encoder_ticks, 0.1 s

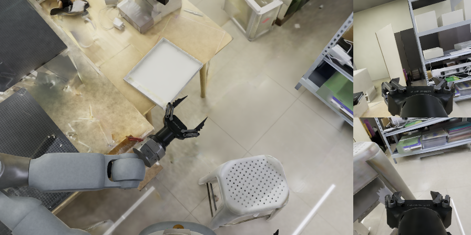R joints -93 75 37 33 61 36 -27, 105 -530 -310, 72 -44 -53, -63 -74 -25, 78. L joints 130 39 -87 -137 -89 -4 -41, 469 -53 430, 74 -66 -13, -67 -70 -24, 91. Camera 75 -4 1303, 38 2 -93, 3 -100 -1
992,2898,2474,2421,2743,2457,1744,78,3528,2492,1061,490,1035,2003,1583,91

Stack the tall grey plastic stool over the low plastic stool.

done
